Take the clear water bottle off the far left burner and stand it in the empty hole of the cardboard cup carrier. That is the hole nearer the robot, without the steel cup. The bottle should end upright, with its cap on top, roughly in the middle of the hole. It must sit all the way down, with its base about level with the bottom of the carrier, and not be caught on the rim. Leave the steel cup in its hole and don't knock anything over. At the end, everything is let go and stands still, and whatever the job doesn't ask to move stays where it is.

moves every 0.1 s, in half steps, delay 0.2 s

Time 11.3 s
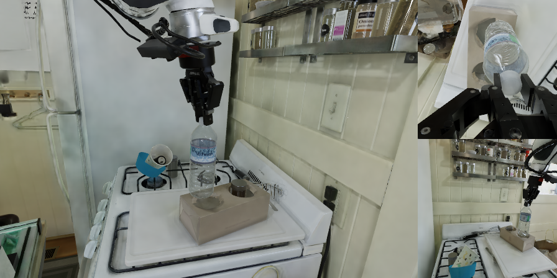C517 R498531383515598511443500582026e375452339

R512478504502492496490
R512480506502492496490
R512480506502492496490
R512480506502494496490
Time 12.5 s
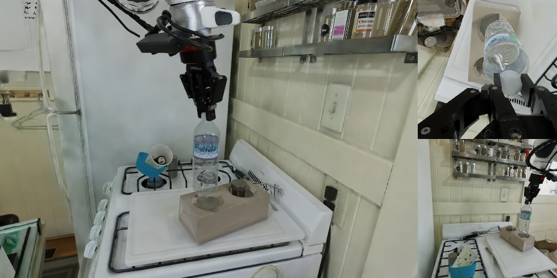C517 R500528383517598512440501580026e374452339

hold
hold
hold
hold
hold
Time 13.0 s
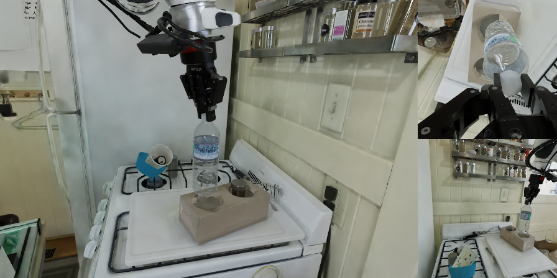C517 R500528383517598512440500580026e375452339

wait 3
R504502498
R508506498
R508510498
R508514498
R506520498
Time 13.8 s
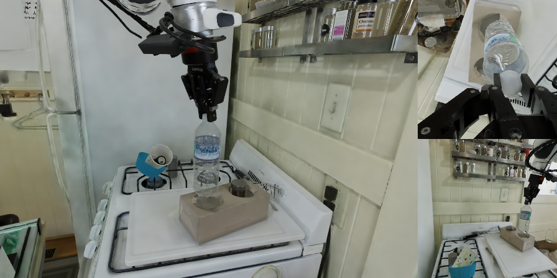C517 R500529383517598512440500580026e375452339

R506526498
R506538500
R504548500
R502560498
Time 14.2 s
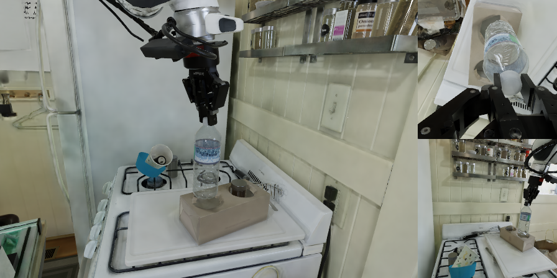C517 R501531383515598511440500580026e377451340

R500566498
R500568498
R498564496
R498550496
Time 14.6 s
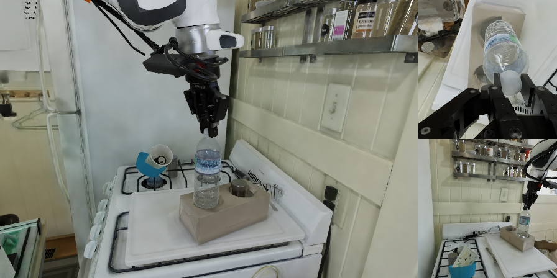C517 R502539383515598511440500580026e379451341

R498542496
R498534496
R498530496
R498524496
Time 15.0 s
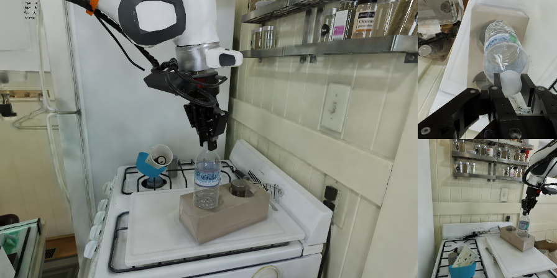C517 R501546383515598511440500580026e381451342

R498522496
R498522498
R500522498
R500522496
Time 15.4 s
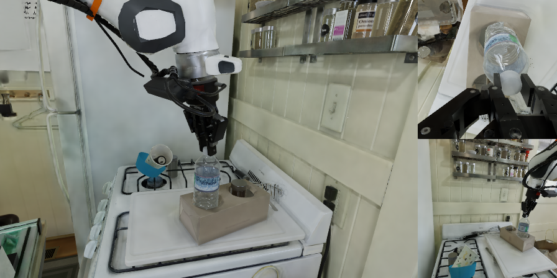C517 R501549383515598511440500580026e382451342

R498520496
R498516496
R498512496
R498510496
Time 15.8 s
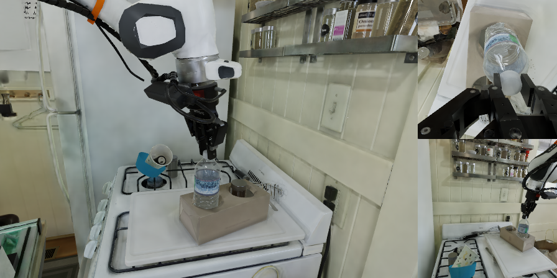C517 R502551383515598511440500580026e382451342

R498508496
R498506496
R498506498
R496502500
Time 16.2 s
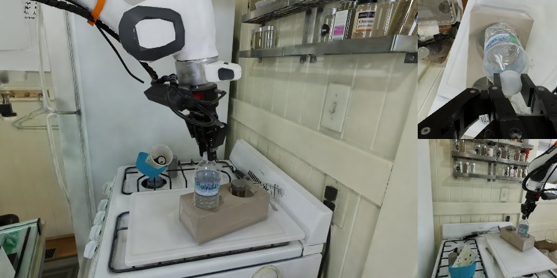C517 R502552382516598511440500580026e383451342

R496500502
R494498502
R494498502
R494498502
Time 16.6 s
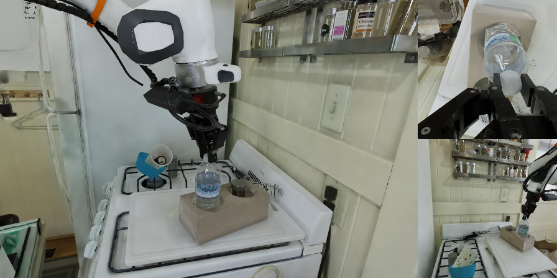C517 R502552382517598512440501580026e382451342

R496498502
hold
hold
hold
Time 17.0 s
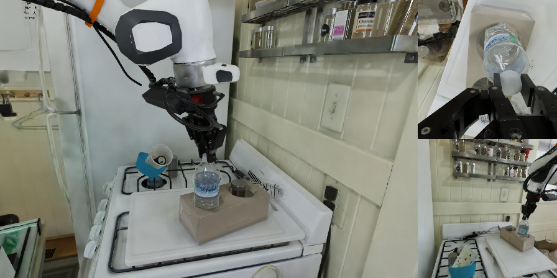C517 R501552382517598512440500580026e382451342

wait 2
R502498500500502500522
R502498500500502500522
R502498500500502500522
R502500500500502500513
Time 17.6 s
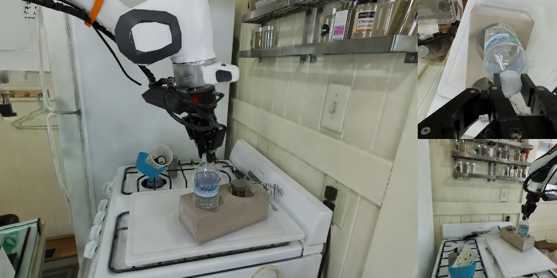C517 R501552382517598512440500580030e382451342

R502500500500502500505
hold
hold
hold
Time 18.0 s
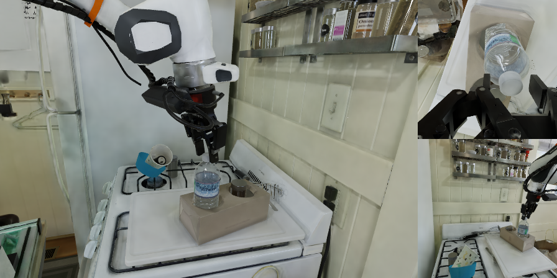C517 R501552382517598512440500580048e382451342

hold
hold
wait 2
R494466496500500500539
R490432490500500500539
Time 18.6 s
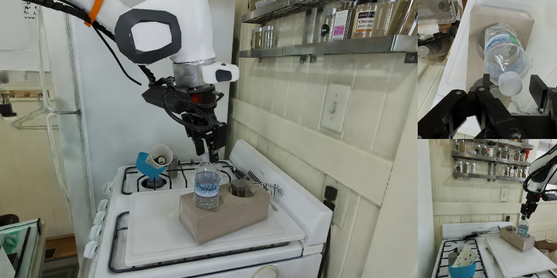C517 R501552382517598512440500580048e381451341

R482396486500500500535
R472372481498498502526
R474400479498498502518
R480440480496500504508
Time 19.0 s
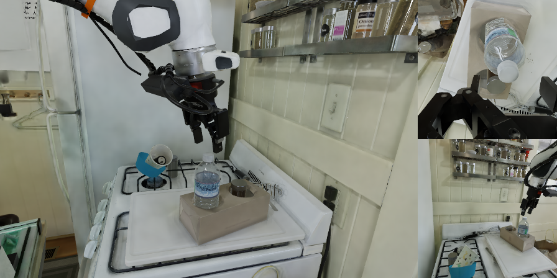C517 R501541383518597514440500580078e378451340

R486480482494500504500
R490502484494500506500
R494508486494500506500
R494508486494500506500
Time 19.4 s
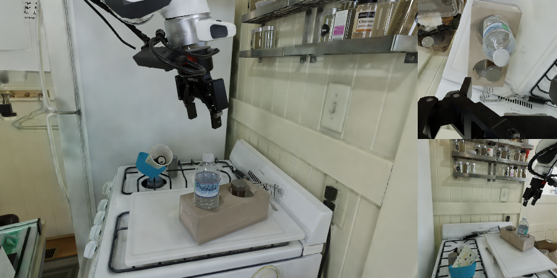C517 R499533382519597515440499580087e373452338

R498504488494500504500
R502502492
R504500498
R504498500
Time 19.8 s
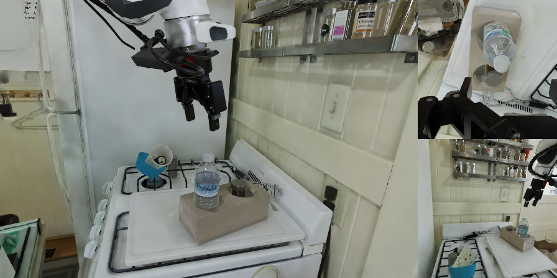C517 R498534380517598513440500580087e373452338

R502498502
hold
hold
hold
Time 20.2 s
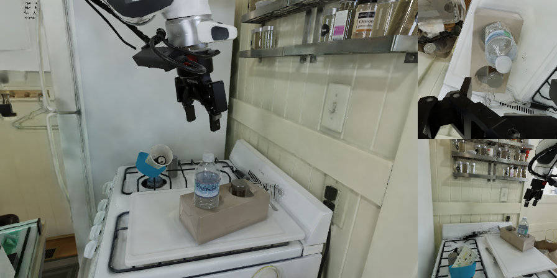C517 R498534380516598512440500580087e373452338

hold
hold
hold
hold
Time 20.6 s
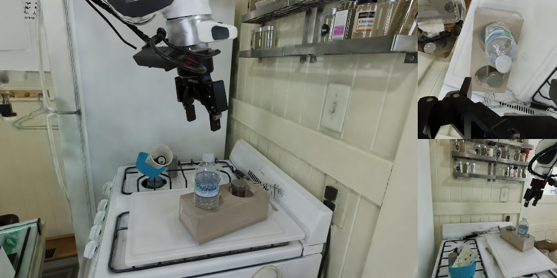C517 R498534380517598512440500580087e373452338

hold
hold
hold
hold
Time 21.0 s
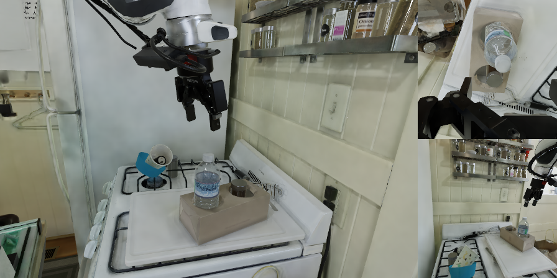C517 R498534380517598512440500580087e373452338

hold
hold
hold
hold
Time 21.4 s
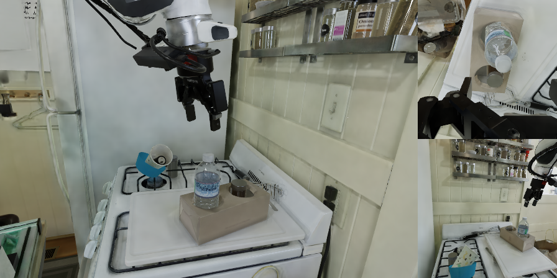C517 R498534380517598512440500580087e373452338

done
